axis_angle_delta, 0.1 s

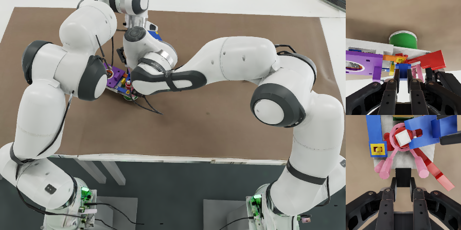R 397 128 65, -1 0 -100, 91 -42 -1, 24. L 470 185 111, -68 12 -72, -20 -98 2, 16. Camera -181 9 1031, 44 0 -90, 3 -100 2

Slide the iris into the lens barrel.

right position: 0.0 -0.1 0.0; rotation: -0.87 0.14 -0.47 0.1; gripper: 0.0
left position: -1.2 0.2 -0.1; rotation: 0.07 0.99 0.10 0.5; gripper: 0.1
